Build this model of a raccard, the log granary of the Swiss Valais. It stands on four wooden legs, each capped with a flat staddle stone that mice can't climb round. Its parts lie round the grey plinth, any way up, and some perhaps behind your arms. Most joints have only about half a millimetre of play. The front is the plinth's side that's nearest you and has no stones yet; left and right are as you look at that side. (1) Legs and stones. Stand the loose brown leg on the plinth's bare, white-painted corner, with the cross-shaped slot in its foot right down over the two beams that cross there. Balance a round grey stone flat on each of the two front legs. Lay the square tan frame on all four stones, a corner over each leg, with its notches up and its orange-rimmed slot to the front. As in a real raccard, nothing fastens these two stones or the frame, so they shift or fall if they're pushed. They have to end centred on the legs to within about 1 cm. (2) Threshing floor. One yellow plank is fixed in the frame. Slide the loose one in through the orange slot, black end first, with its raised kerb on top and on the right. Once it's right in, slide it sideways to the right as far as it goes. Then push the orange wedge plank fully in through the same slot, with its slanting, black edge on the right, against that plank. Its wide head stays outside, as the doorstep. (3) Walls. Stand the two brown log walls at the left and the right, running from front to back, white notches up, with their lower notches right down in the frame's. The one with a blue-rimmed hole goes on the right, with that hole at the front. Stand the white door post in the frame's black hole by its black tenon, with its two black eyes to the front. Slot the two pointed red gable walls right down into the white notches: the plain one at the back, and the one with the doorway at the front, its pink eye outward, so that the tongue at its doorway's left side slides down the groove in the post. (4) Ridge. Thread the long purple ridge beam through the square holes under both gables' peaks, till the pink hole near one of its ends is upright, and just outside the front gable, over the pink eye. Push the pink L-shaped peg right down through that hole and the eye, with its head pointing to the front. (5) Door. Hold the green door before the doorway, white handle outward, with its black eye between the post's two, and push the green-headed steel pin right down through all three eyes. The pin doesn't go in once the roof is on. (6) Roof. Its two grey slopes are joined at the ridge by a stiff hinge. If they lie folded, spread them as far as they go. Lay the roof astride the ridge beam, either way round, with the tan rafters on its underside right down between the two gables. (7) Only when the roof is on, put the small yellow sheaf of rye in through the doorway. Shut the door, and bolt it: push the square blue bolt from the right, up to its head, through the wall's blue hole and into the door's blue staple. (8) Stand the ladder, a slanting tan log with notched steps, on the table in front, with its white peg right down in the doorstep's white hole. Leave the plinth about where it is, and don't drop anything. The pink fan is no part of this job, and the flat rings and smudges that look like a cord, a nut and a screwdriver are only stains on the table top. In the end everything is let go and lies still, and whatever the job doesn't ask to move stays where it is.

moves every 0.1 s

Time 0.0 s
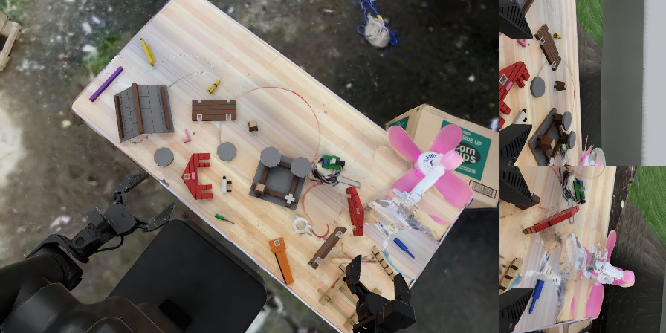C581 R591717218532561572591502458108e511705128 L445714269570526566569502427108e349665169

L507502507499502501460
L514504515499503503460
L521500523499505504460e482522545
L524501527498507504460e480525556
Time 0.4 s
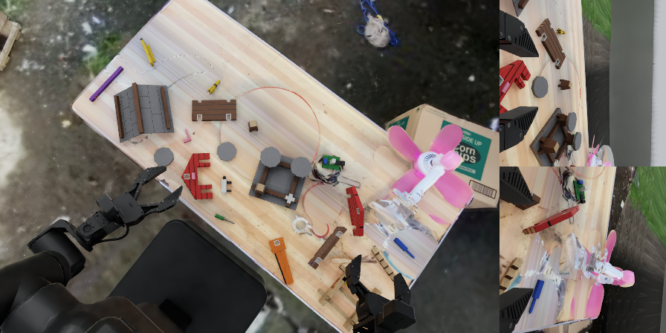C581 R591717218532561572591502458108e511705128 L451717276572533562565502424066e346671179

L525500524500508505470
L524500525499507505480
L525500526498508506492
L526499529498509507500
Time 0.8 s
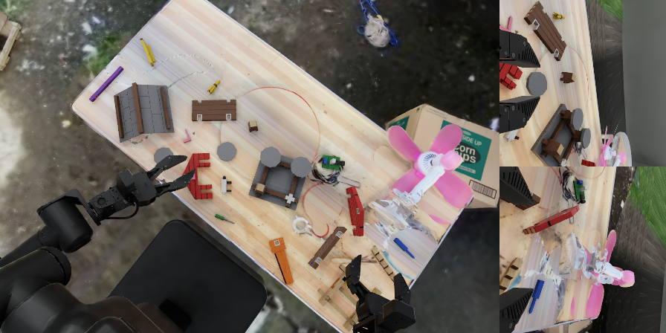C581 R591717218532561572591502458108e511705128 L459720284574541553557503418041e344681196

L517497520500506504500
L516498521500506504500
L521506523496508507500
L525501530498509507500
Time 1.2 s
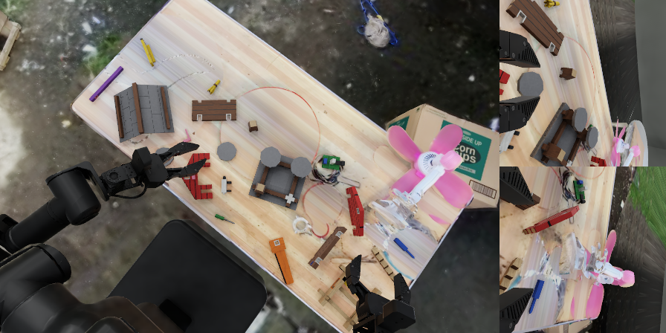C581 R591717218532561572591502458108e511705128 L466721292575550542547504412041e348688216

L517498519500505503500
L516500518499505504500
L521507520496508507500
L525502530497509507500
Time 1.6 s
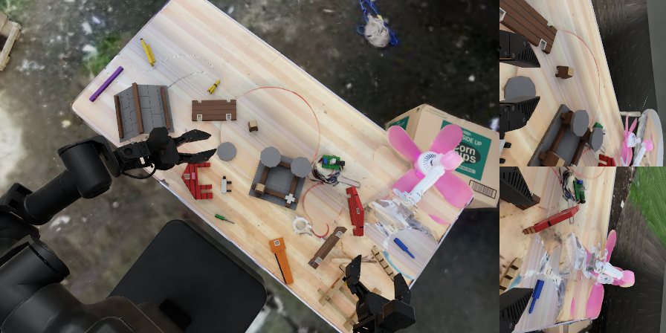C581 R591717218532561572591502458108e511705128 L475723302575559531536503407041e356690238

L517501519498506504500
L517502519499505504500
L521507520497507506500
L524504527497507506500
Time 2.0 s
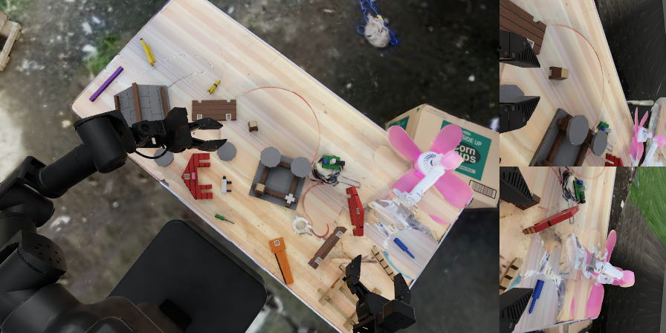C581 R591717218532561572591502458108e511705128 L483725310573565521527502404041e365688254

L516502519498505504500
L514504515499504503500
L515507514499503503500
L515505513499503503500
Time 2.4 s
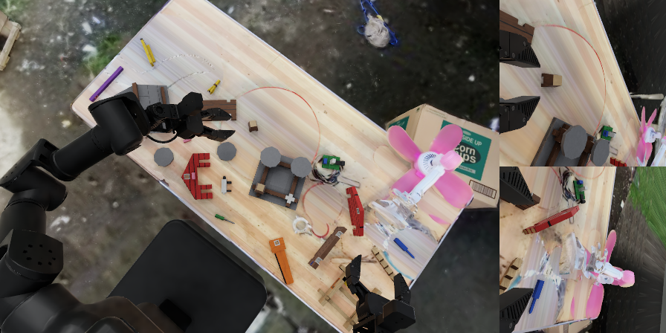C581 R591717218532561572591502458108e511705128 L489727317570569516521501402041e373685263

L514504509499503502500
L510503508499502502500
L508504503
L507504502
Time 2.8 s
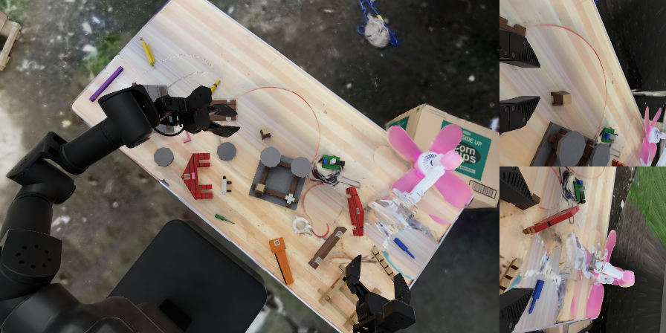C581 R591717218532561572591502458108e511705128 L492729320569571514519501402041e379684267

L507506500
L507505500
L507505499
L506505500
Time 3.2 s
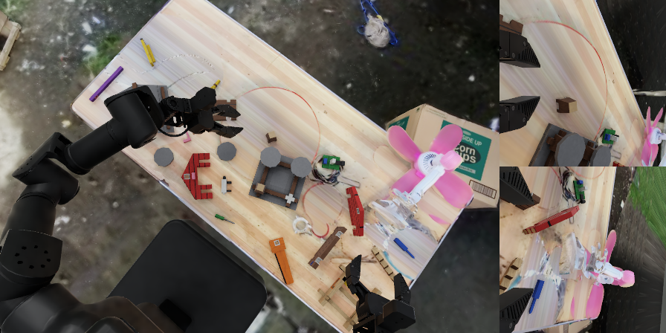C581 R591717218532561572591502458108e511705128 L495731320569571514519500402041e381685267

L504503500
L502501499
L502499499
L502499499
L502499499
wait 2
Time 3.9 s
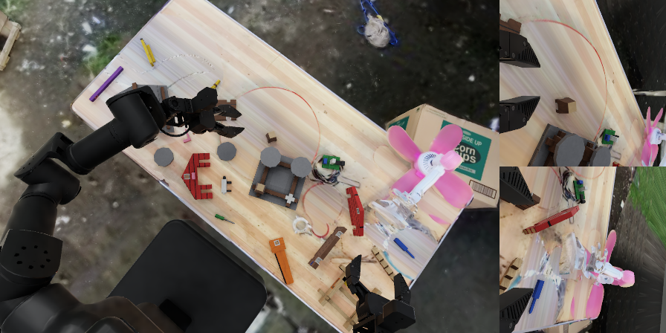C581 R591717218532561572591502458108e511705128 L495731320569571514519500402041e381685267

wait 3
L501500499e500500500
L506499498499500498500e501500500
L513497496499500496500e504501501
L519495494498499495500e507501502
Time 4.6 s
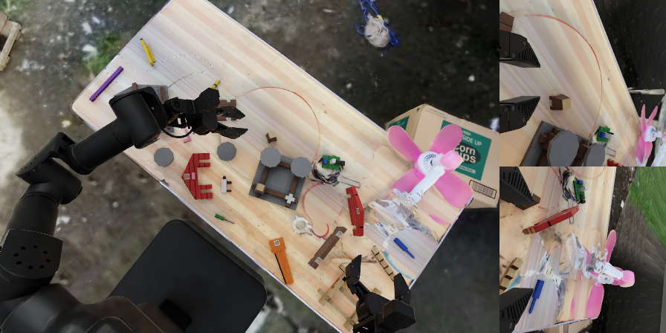C581 R591717218532561572591502458108e511705128 L498731319571569513519499402041e382686267

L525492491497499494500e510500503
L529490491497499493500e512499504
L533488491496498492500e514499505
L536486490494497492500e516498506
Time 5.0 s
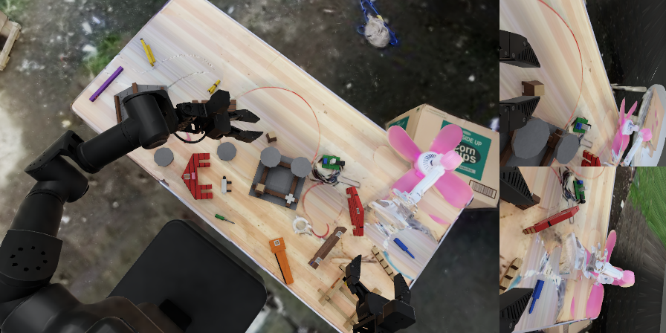C581 R591717218532561572591502458108e511705128 L512726314579561510521490403041e388686269

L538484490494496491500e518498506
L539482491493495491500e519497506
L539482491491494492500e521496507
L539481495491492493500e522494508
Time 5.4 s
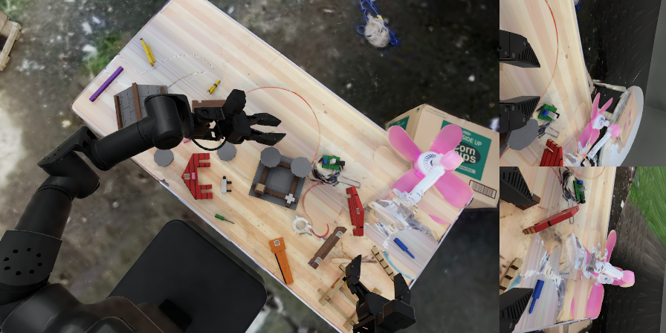C581 R591717218532561572591502458108e511705128 L529718310585551511527475407041e396684271

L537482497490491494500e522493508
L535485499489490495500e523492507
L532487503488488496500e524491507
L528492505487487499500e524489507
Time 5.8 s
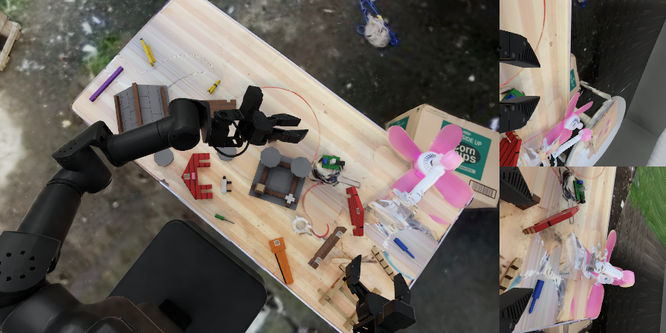C581 R591717218532561572591502458108e511705128 L542712309587547515537458417041e404682274

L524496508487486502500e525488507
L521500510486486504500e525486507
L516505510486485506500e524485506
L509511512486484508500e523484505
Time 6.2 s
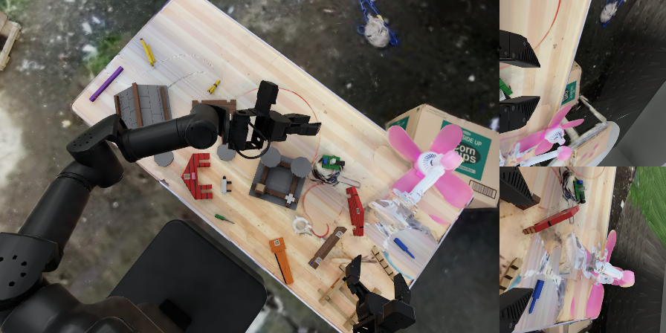C581 R591717218532561572591502458108e511705128 L551713313579557523558444441041e415675277

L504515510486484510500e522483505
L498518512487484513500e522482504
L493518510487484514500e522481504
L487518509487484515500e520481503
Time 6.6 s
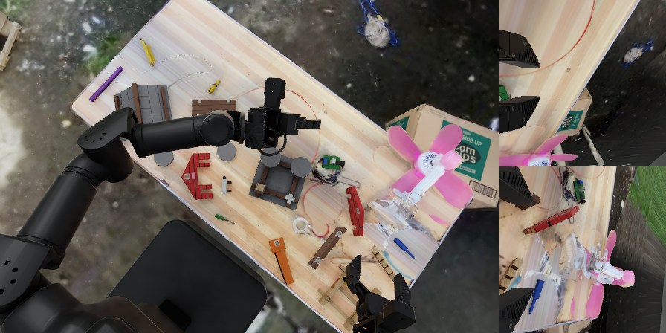C581 R591717218532561572591502458108e511705128 L549721316560576524579447470041e424668279

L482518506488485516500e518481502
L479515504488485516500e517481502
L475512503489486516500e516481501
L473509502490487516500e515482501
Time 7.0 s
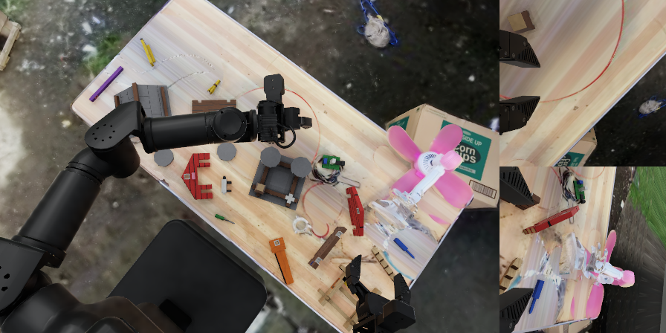C581 R591717218532561572591502458108e511705128 L539727316535592518593465498041e431661279

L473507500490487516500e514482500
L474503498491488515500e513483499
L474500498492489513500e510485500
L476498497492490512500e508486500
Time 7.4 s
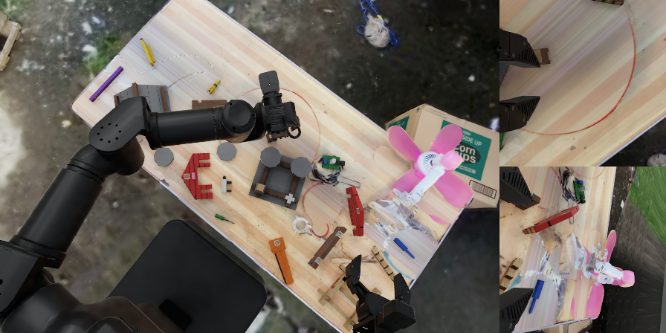C581 R591717218532561572591502458108e511705128 L529729314513599508597486518041e436654279

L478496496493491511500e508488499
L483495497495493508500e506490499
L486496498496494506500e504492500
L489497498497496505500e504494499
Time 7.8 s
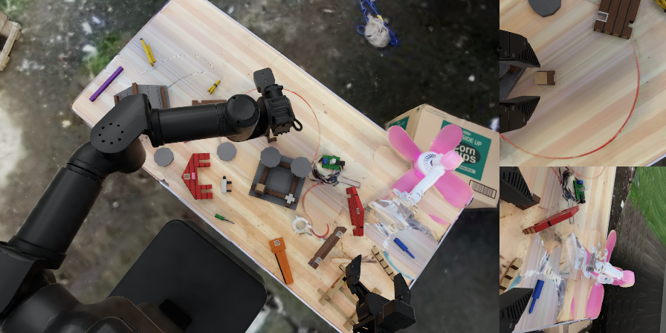C581 R591717218532561572591502458108e511705128 L522727312501600501596498527041e438650279

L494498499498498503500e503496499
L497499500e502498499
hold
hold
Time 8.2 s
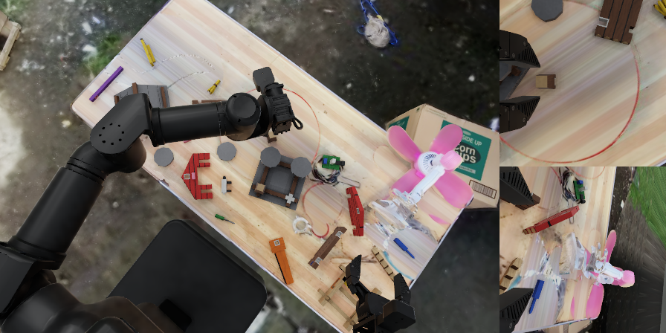C581 R591717218532561572591502458108e511705128 L521727312500600500596500528041e439650279

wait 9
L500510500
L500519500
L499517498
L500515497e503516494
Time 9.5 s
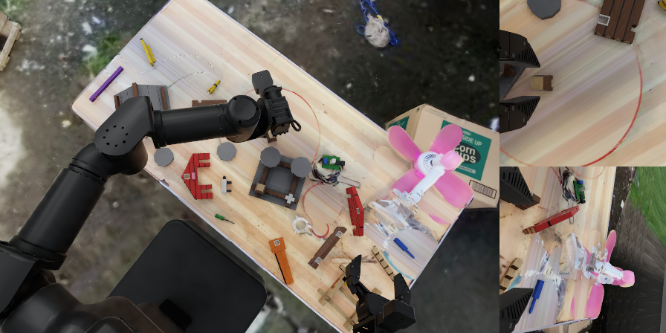C581 R591717218532561572591502458108e511705128 L520731313499600500596501529041e439652278

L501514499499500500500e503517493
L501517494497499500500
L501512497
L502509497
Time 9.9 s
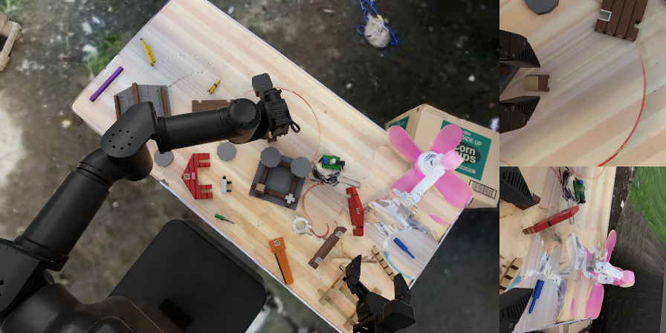C581 R591717218532561572591502458108e511705128 L520736312499600499596501530041e440656276

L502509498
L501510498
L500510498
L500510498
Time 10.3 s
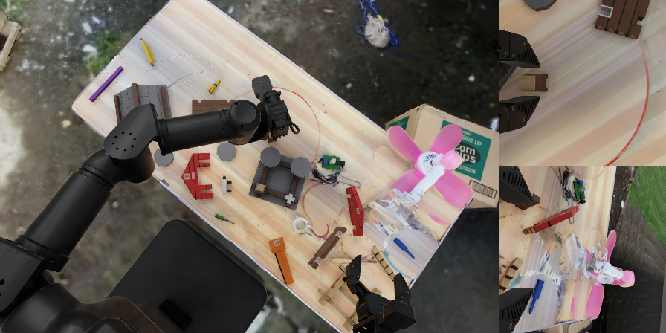C581 R591717218532561572591502458108e511705128 L520739312499600499596501530041e441657275

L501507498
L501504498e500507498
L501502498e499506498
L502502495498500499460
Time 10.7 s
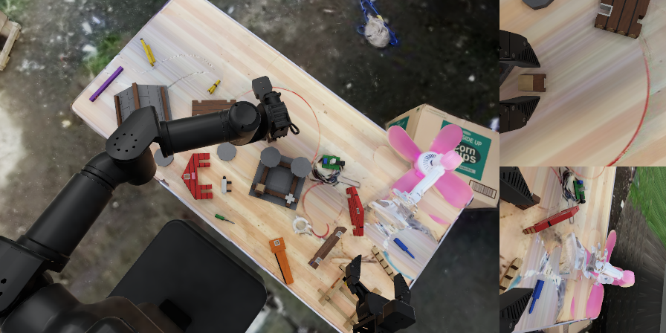C581 R591717218532561572591502458108e511705128 L520740312499600499596501529036e441659275

L501502497499500499460
L501502498500500500470
L500502499500500500476
L500502499500500500476
L500502499500500500476
L500502499
L500502499
L500502499
L500502499
L500502499
L500502499
L500502499
L500502499
L500491499
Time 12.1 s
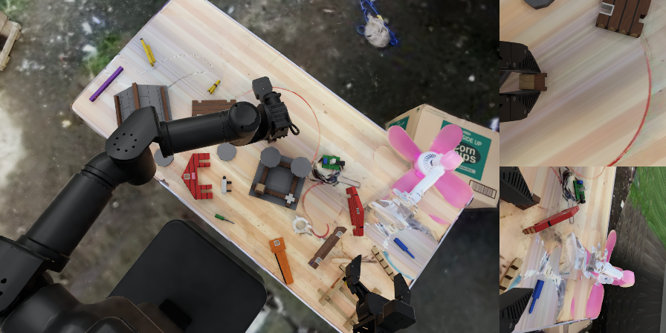C581 R591717218532561572591502458108e511705128 L521740312499600499596501529024e441659275

L500481499
L503462499503503496490
L506449499506506493490
L508444498509508491490
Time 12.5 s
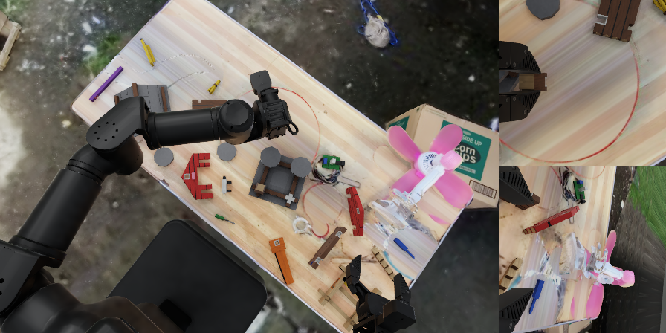C581 R591717218532561572591502458108e511705128 L521725311504600505597495525024e433655280

L509444496511509489490
L508448496512509489490
L508450496513509489490e475476513
L508451495513510490490e478473511
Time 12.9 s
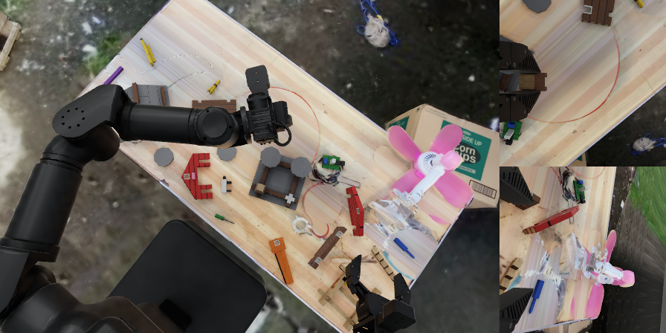C581 R591717218532561572591502458108e511705128 L524708310519596518597478512024e423649286

L506452496514510491490
L507453490514510491490
L508453485513510492490
L512460472511511495490e498475502
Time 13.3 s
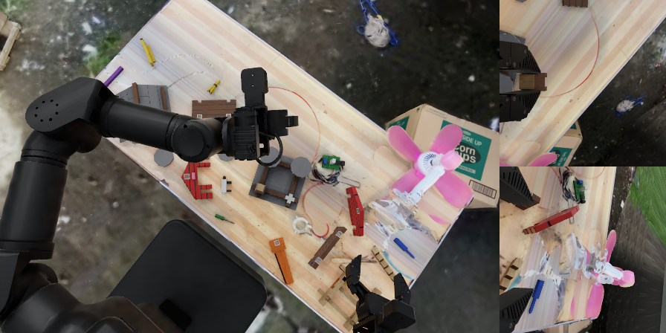C581 R591717218532561572591502458108e511705128 L527687305535587534594466491024e417641288

L513467462509511498490e507472500
L511484460504509503490
L509500463500506506490
L508506467499505507490
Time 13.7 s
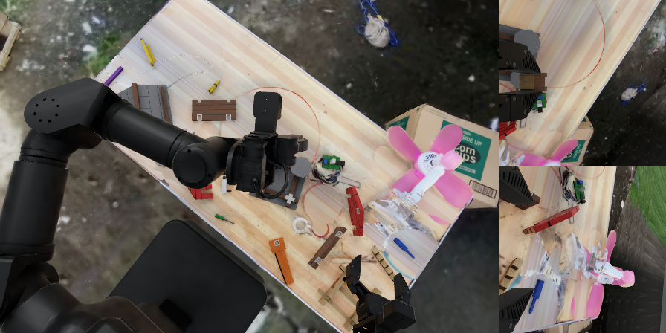C581 R591717218532561572591502458108e511705128 L531683290535588533593471479024e422635287

L507512470496504508490e521483493
L506517472494503509490e521484492
L504516478496502509490
L503521478495503509490
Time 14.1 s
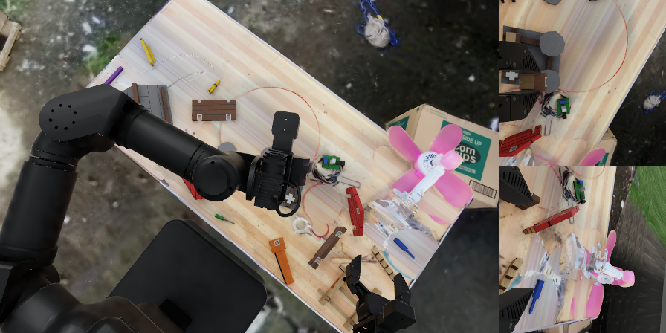C581 R591717218532561572591502458108e511705128 L533690278525594524595481476024e431632284

L503526479493503509490
L502528480493502509490
L502529482493502509490
L501532483493502509490
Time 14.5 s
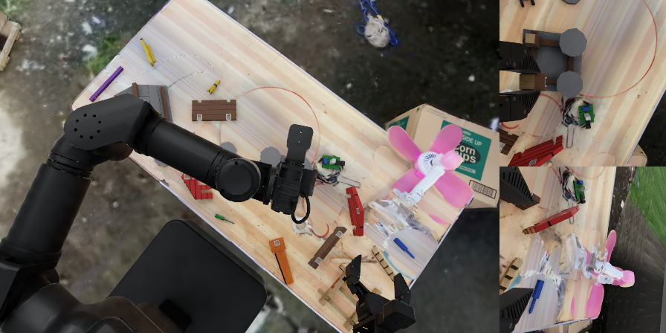C581 R591717218532561572591502458108e511705128 L534701269513598513596490474024e438635281

L501532486493501509490
L501533486494502508490
L501533487494502507490
L500533487494502506490
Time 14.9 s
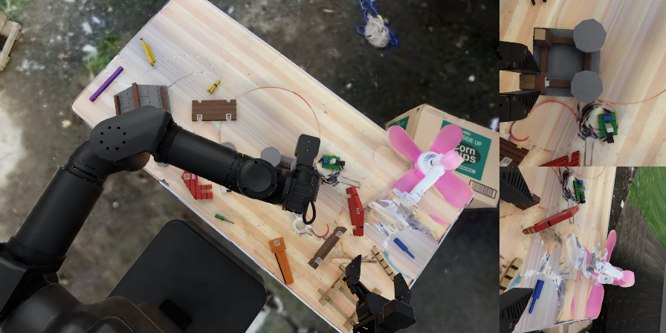C581 R591717218532561572591502458108e511705128 L534715264503600504596498472024e444641277

L501519493497501503490e506519493
L501517496499501502490e503519495
L502519494498502501490
L501519495
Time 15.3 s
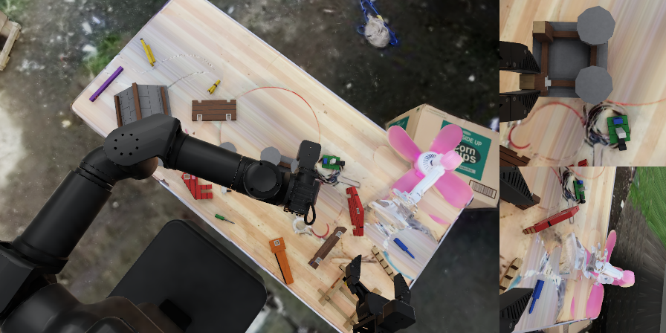C581 R591717218532561572591502458108e511705128 L535722262500600502595500470024e446647275

L500516498
L500512497499501501490
L500510498
L501508499
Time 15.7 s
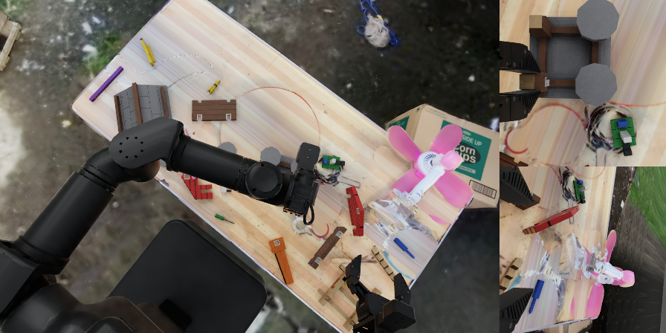C581 R591717218532561572591502458108e511705128 L535727261499600501595501469024e447650273

L500508499e500510497
L500508499e500510497
L501507497
L502505499
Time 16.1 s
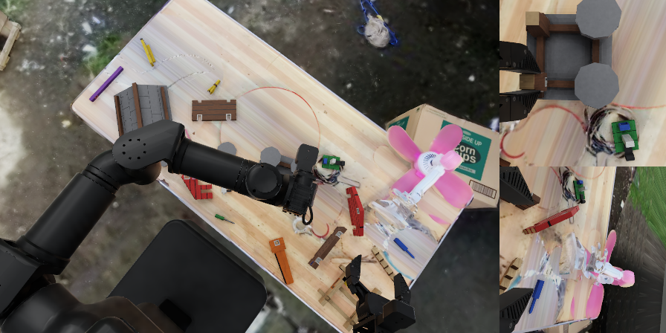C581 R591717218532561572591502458108e511705128 L535731261499600501595501469024e447653273

L501503499
hold
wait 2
L500501499
hold
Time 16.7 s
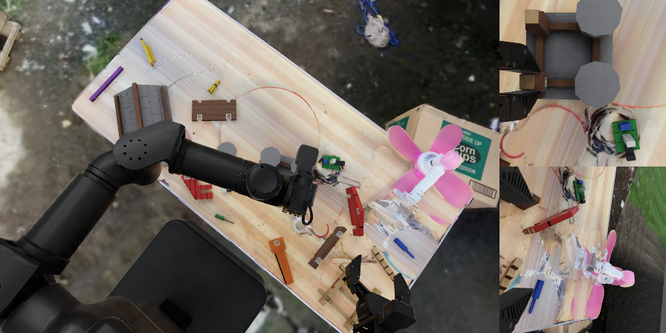C581 R591717218532561572591502458108e511705128 L535731261499600501595501469024e447653273

L500501498
L500501497499501500490
L500503497
L500505499
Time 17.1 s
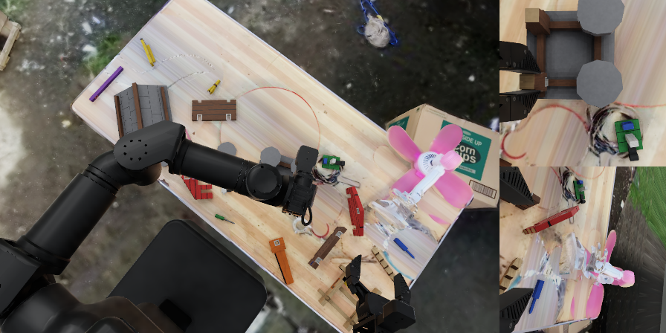C581 R591717218532561572591502458108e511705128 L535732260499600500595501468024e447654272

L500504500
L500503499
L501503499
L501505499
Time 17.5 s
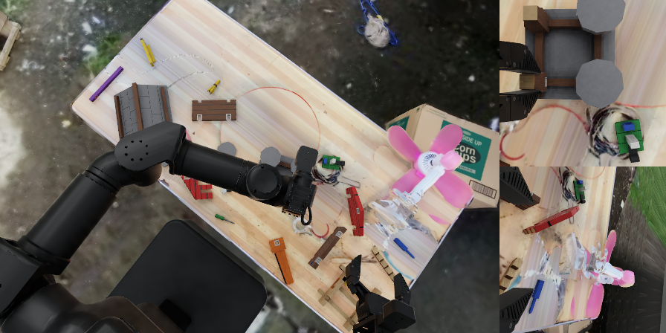C581 R591717218532561572591502458108e511705128 L535733260500600500595500468024e447654272

L500505500
L499505500
L499504500
L499504500
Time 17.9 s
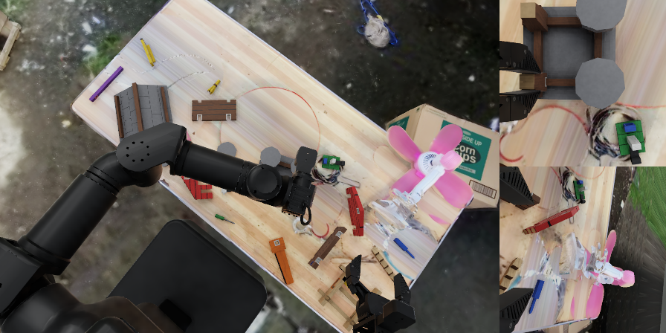C581 R591717218532561572591502458108e511705128 L535735260500600500595500468024e447655272

L499504500
L499503500
L500500500
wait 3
L500500500500500500522
L500500500500500500522
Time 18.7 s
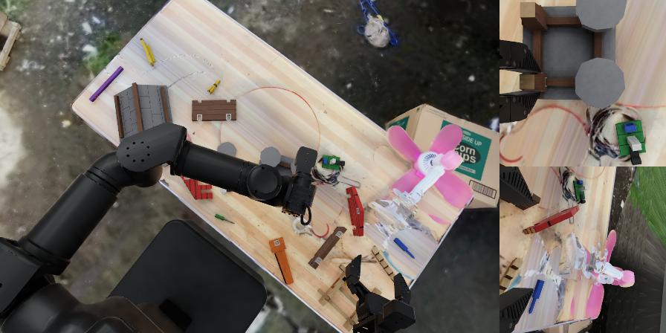C581 R591717218532561572591502458108e511705128 L535735260500600500595500468026e447655272

L500500500500500500519
L500500500500500500508
hold
hold
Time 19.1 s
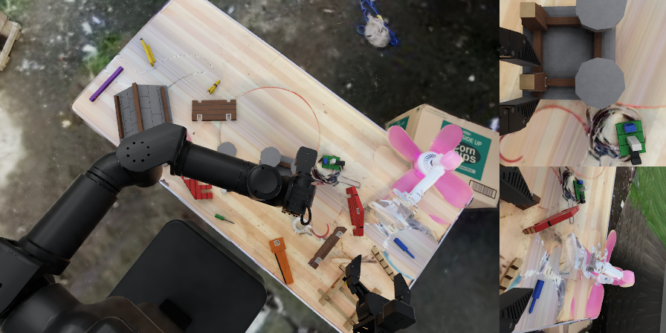C581 R591717218532561572591502458108e511705128 L535735260500600500595500468045e447655272

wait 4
L500497501
L501494503
L502487506
L503481509
L504476511
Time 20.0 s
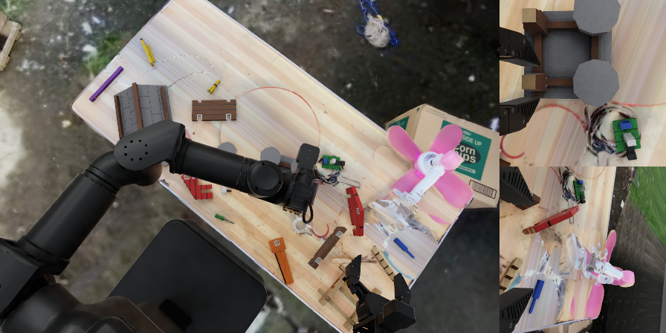C581 R591717218532561572591502458108e511705128 L535731262499600500595501467045e447653273

L505473513
L498475515
L489478515
L477488513500501500532
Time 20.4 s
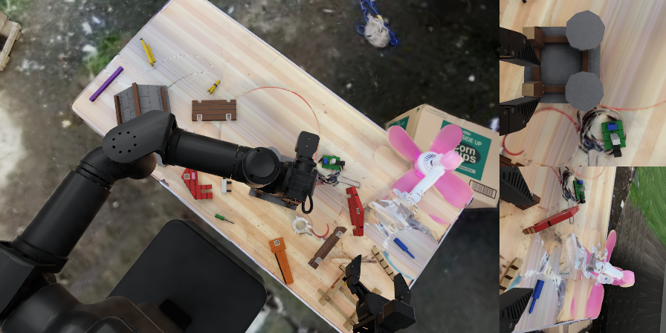C581 R591717218532561572591502458108e511705128 L532722267499600500595501468049e443649276

L470495511500502499532
L466500510500502500524
L467501508500502500509
L466502508500503500500
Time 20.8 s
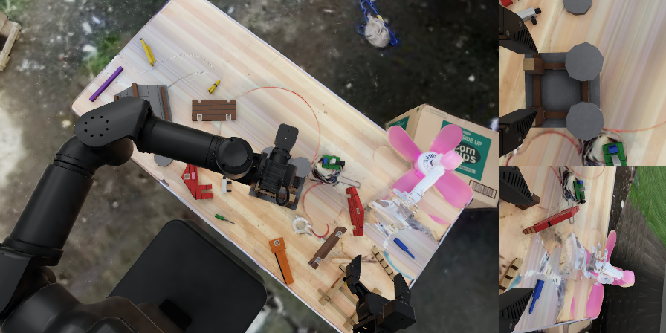C581 R591717218532561572591502458108e511705128 L519722272500600500594500465078e430649283

L465502509
L465502508500502500500
L466503507500503500500
L466503508500503500500e467491508
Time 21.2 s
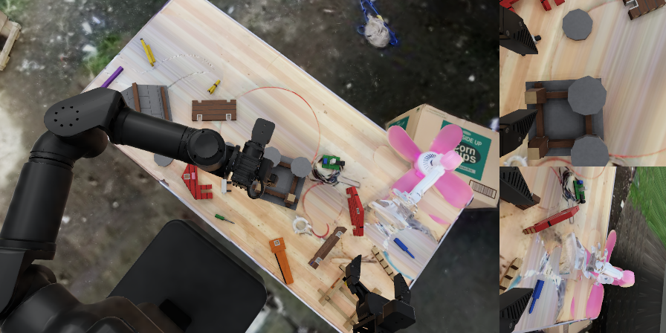C581 R591717218532561572591502458108e511705128 L504723275500600500592500462078e416648287

L465503509500503500500e467489507
L465500511
L466501510500502500500
L467501509500503500500
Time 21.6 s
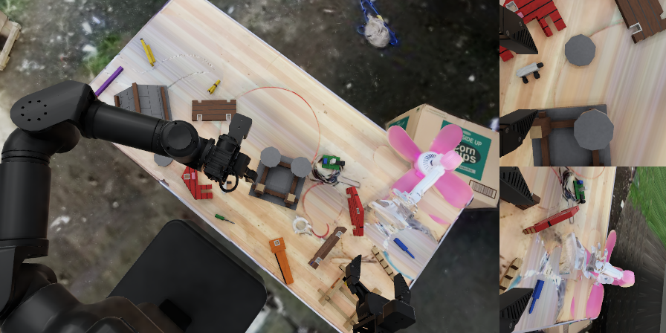C581 R591717218532561572591502458108e511705128 L490724279500600499591500459078e402645289

L466501510501503500500
L466501509501503500500
L466501509500503500500e467490497
L466501510e468489496
